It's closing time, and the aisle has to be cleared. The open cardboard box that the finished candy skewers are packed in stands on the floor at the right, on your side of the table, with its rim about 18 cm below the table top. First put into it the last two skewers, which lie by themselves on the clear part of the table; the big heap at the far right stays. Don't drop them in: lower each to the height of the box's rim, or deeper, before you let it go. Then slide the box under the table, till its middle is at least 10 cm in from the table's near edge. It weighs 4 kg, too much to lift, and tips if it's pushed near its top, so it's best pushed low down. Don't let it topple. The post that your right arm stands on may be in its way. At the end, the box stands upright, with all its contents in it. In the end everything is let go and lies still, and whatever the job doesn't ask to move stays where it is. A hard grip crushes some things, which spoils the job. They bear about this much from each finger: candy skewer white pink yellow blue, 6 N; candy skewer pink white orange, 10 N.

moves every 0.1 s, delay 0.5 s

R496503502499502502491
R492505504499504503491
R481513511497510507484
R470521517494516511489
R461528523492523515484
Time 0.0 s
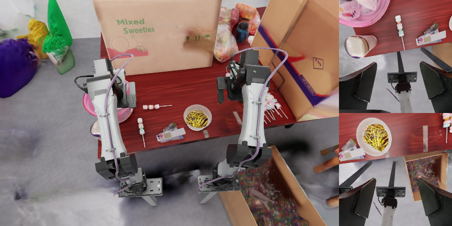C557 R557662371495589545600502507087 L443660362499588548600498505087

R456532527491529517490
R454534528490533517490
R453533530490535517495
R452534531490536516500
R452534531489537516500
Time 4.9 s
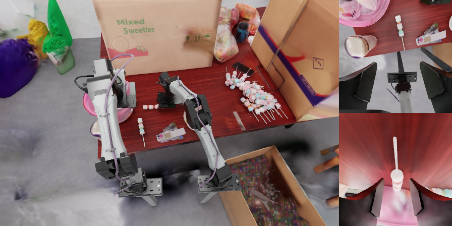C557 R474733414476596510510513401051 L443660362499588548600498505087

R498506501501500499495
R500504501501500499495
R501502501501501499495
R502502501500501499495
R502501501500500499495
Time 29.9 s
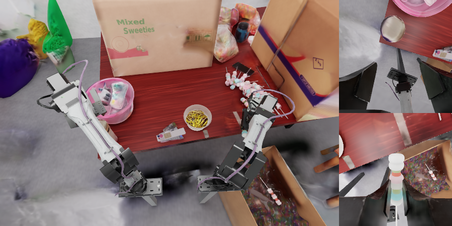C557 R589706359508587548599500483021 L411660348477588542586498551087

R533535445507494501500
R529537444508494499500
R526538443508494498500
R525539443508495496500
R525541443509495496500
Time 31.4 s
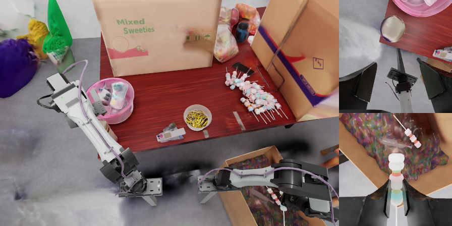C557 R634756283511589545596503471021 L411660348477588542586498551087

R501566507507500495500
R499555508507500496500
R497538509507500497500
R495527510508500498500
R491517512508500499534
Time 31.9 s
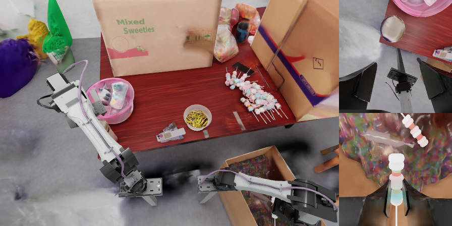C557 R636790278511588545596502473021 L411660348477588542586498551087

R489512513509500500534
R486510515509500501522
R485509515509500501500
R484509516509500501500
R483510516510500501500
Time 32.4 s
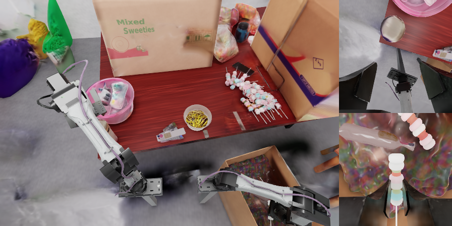C557 R639807276514589544596498473027 L411660348477588542586498551087

R483508515509500502500
R486505512507500502500
R491501509505500501500
R494499506503500501500
R495500504
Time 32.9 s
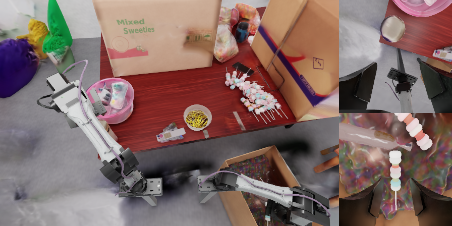C557 R640808277516588545596497473055 L411660348477588542586498551087

R497500501
hold
hold
hold
hold
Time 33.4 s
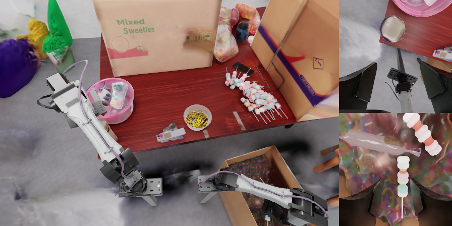C557 R637809280515585551596499473055 L411660348477588542586498551087

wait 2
R499494500500500501496
R499487499500501501500
R500468499500502502500
R504448497499504502500
R514424492498506500500
R522411488498507499500
R518409482498511502500
R510413479499515507500
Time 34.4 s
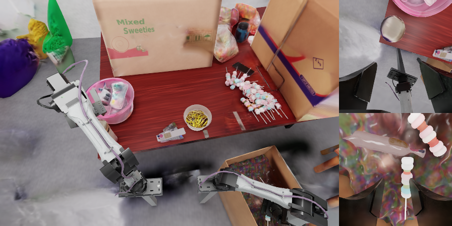C557 R634809281512584552596503472052 L411660348477588542586498551087

R502428466499522513500
R500440455499527517500
R505456441496531518500
R505466435495532518500
R503479435495533519500
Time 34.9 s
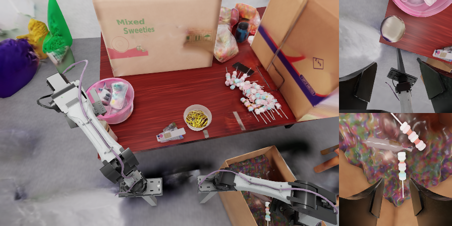C557 R637783279515585551594504466052 L411660348477588542586498551087

R499493437496533520500
R494507444497532521500
R493512448497531519500
R494516458497525516500
R496520466497520513500
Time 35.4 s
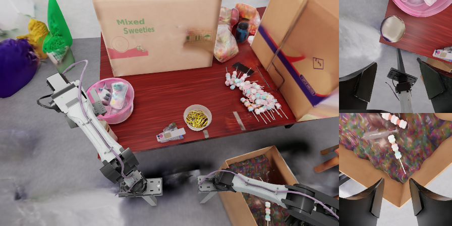C557 R643764258520587545575516436052 L411660348477588542586498551087

R496518480497513509500
R497515489497508507500
R499506493496504505500
R502501491496503503500
R503498491495502502500
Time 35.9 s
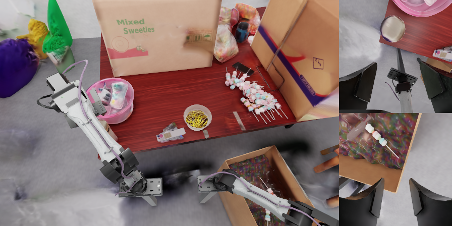C557 R645768237519591536544525414052 L411660348477588542586498551087

R504498491495501501500
R503498491495501501500
R503498491495501501500
R504498492496501501500
R504498494497500500500
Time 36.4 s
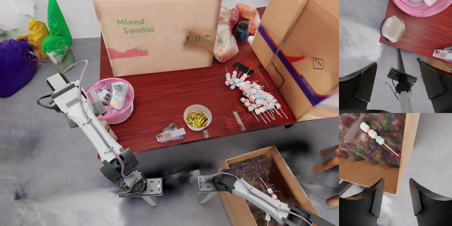C557 R643774235516592536535529411052 L411660348477588542586498551087

R503499496
hold
R500502501
R500501502
hold
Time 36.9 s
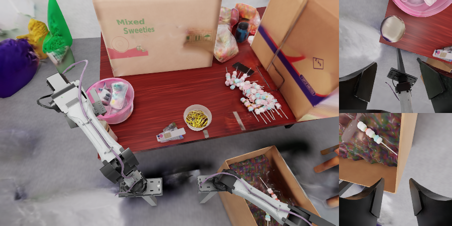C557 R643773233516593533534526410052 L411660348477588542586498551087

hold
hold
R498506508
R496512515
R495529515
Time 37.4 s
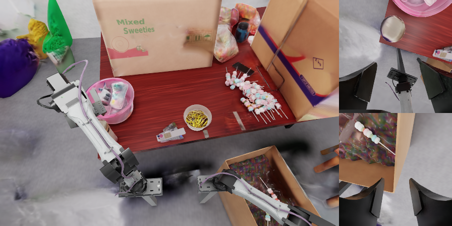C557 R644773232515594532534525409052 L411660348477588542586498551087

R500540510
R508544502497500496495
R505550502498500497495
R505539501498500498495
R510525497497500496495
R515508493496500495495
R516501492496500495495
R513499494497500496495
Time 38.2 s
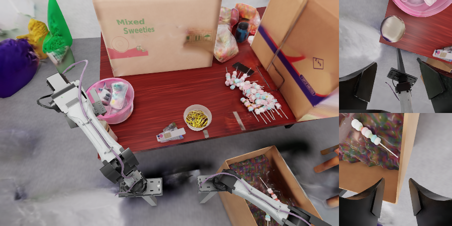C557 R640786237513593534533528410049 L411660348477588542586498551087

R509501497497500497495
R507502499498500498495
R507502499498500498495
R505501500499499498495
R503501500499500499495
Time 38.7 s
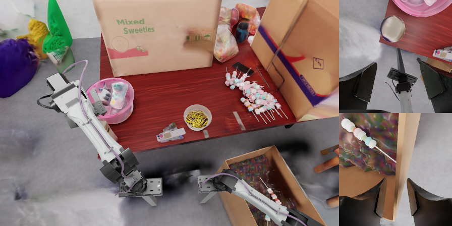C557 R640794237513593533532528410041 L411660348477588542586498551087

R501501500500500499495
R500501500500500500495
R499501501500500500495
R498500501500500500495
R498500501501500500495
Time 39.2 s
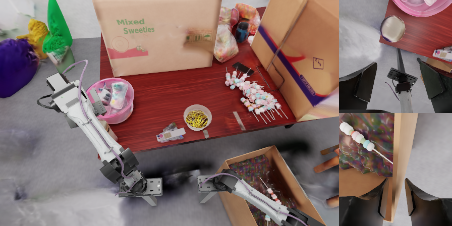C557 R642794237515594532533526409033 L411660348477588542586498551087

R497500502501500501495
R498500502501500501495
R498500501501500500495
R499500500500500500495
R499500500500499500495
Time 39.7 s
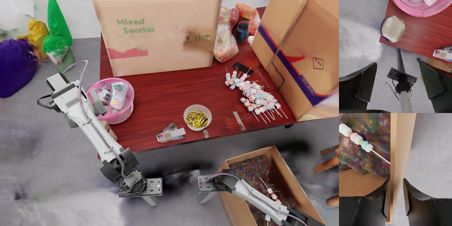C557 R642794236516594531533524409025 L411660348477588542586498551087

R499500500500499500495
R496503518505498502495
R492507538511497505508
R488508555516496508500
R484510572521495510500
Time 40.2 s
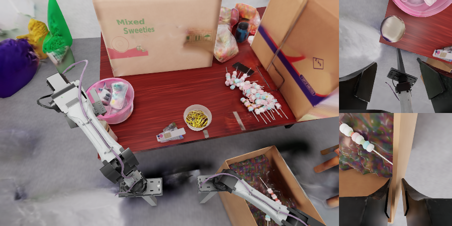C557 R642794237515594532533525409019 L411660348477588542586498551087

R481510587523495512500
R478509602526496513500
R479506606527497512500
R478504612530499512500
R478503617533500512500
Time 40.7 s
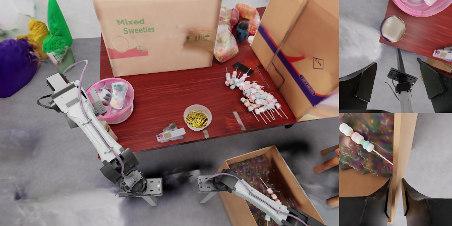C557 R642795237515594531533525409019 L411660348477588542586498551087

R478502622535501512500
R477502627538501512500
R477501631540501512500
R477500636542500512500
R476500640544499513500
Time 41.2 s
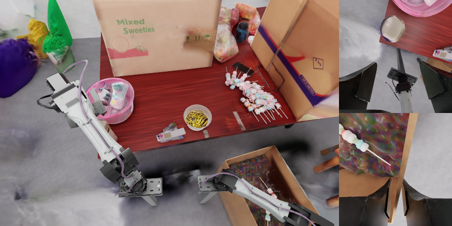C557 R643796237513597520537514408019 L411660348477588542586498551087

R474499643545499513500
R472498644546499514500
R468497650545498514500
R465495654545498515508
R463493657545497516500
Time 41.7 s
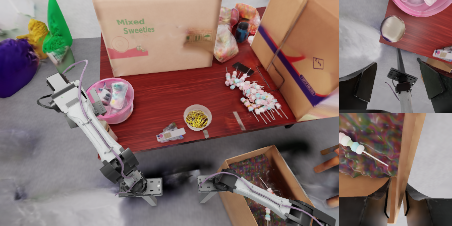C557 R644796239514598512536506407020 L411660348477588542586498551087

R460491656544497517500
R459489651543497518500
R458487645541498518508
R459486638540499517500
R460485633538500516500
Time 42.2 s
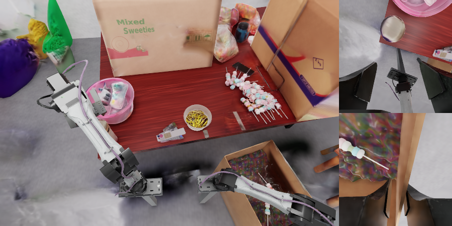C557 R647797249519598511538503408021 L411660348477588542586498551087

R463483629537500515500
R465482627536499515500
R467480626536499514500
R469479624536499513508
R472478624536499511500
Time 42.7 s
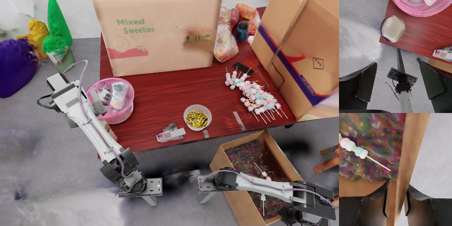C557 R647799270517597515542507410023 L411660348477588542586498551087

R475476622535498511500
R478475621535498509500
R479474618534498509500
R482472616534498508500
R486471616533498507500
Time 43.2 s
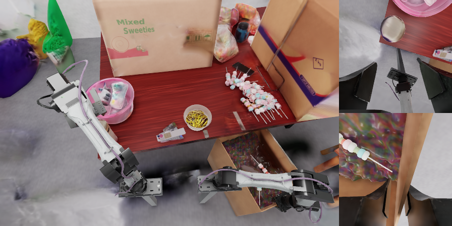C557 R644799286515598516542508410024 L411660348477588542586498551087

R488469616533497506508
R491468617533496504500
R494465620535496503500
R497463622536495502500
R500460624537495502500
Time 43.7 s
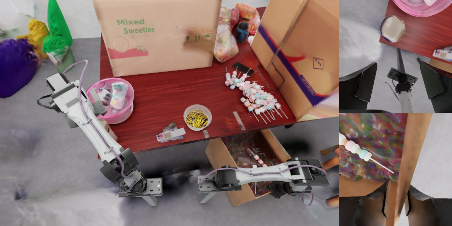C557 R642799303514597517542509410025 L411660348477588542586498551087

R503458626537495501500
R505455629539494500500
R508452632540494499500
R511450634541493498508
R515447637542492497500
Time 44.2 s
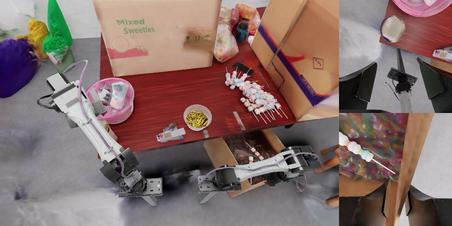C557 R639799319514597518542510410026 L411660348477588542586498551087

R519443641542492495500
R521441643543491494500
R522440640543491494500
R521439637543491494500
R520446618539493495500
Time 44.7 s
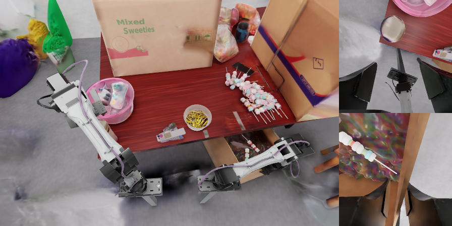C557 R635798336512597521542514410026 L411660348477588542586498551087

R518454598534494496500
R511477546518500500524
R505498499502506503524
R505499497501505502515
R508499493499504500500
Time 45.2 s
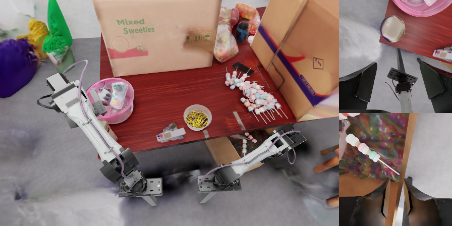C557 R636796354514595527542519411027 L411660348477588542586498551087

R508499497499503500500
R507499497499503500500
R507499498499503499500
R509499499499503499500
R509498499
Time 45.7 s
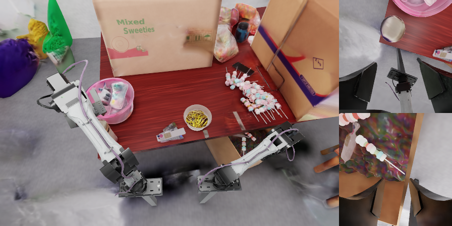C557 R635794360513594533540525412050 L411660348477588542586498551087

R508499500
R504499499
hold
hold
hold
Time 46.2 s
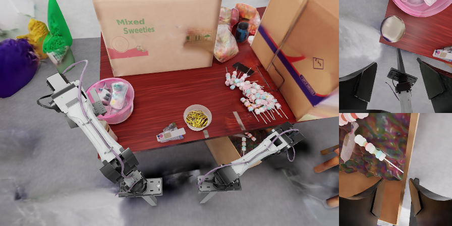C557 R635794359512594532538525411050 L411660348477588542586498551087

hold
R500489501504499501500
R500479501508499502500
R501459497509499502500
R502439497510498502500
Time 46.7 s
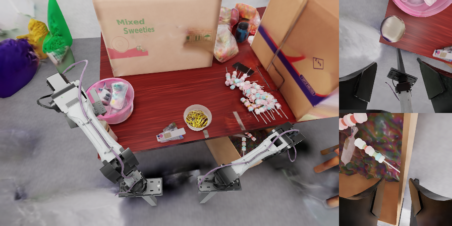C557 R637794359513594531537525410050 L411660348477588542586498551087

R509426490510496500500
R516424484509495498500
R512440473507495499500
R503457466504495502500
R495472474504494503500
R493477485504493502500
R495478498505493500500
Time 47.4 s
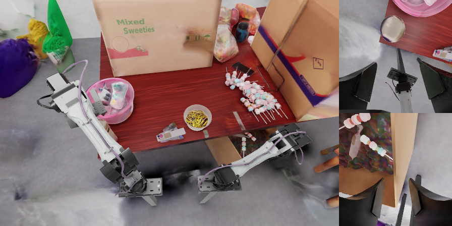C557 R640781354512593535533529410050 L411660348477588542586498551087

R498478505505493498500
R500479508505494497500
R501479508506495497500
R502480509506496497500
R503480509506496497500
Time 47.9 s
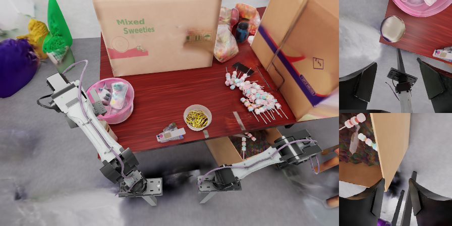C557 R644772341511593535532530410050 L411660348477588542586498551087

R502482507505497497500
R500490505503498498500
R496498502
R496503500
R498503500
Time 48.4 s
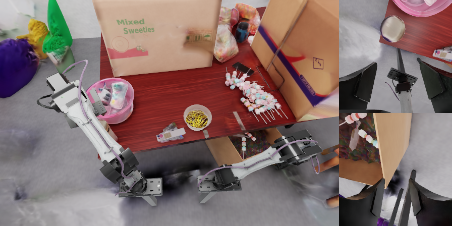C557 R643770341509593537534532412050 L411660348477588542586498551087

hold
hold
hold
hold
hold
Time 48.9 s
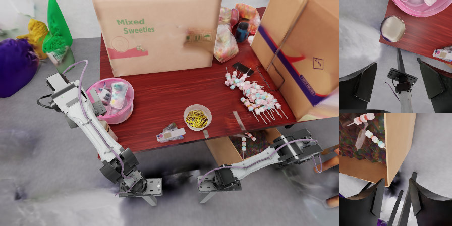C557 R643766342510591540537534414050 L411660348477588542586498551087

hold
hold
hold
hold
hold
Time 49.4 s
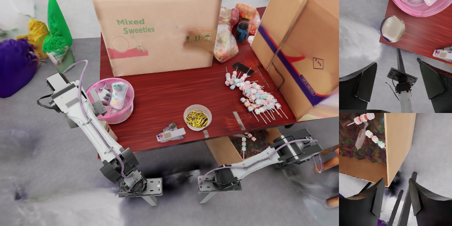C557 R643766342510591540537534414050 L411660348477588542586498551087

hold
hold
hold
hold
hold
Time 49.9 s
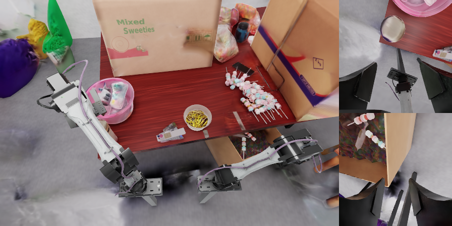C557 R643766342510591540537534414050 L411660348477588542586498551087

hold
hold
hold
hold
hold
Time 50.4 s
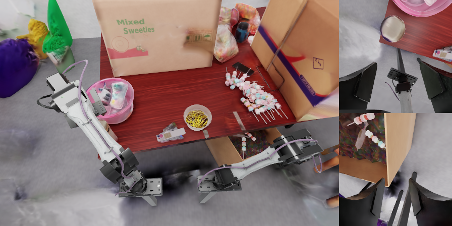C557 R643766342510591540537534414050 L411660348477588542586498551087

done
